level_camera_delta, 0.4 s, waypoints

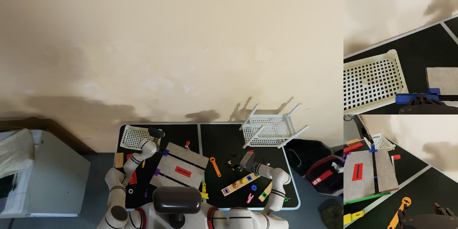R 358 1177 355, -52 71 47, 63 -6 78, 63. L -81 1213 442, 14 94 31, 92 0 -40, 8. Camera 1329, 0 87 50, 100 0 0

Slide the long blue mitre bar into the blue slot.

R500500500 L515500494500501499492
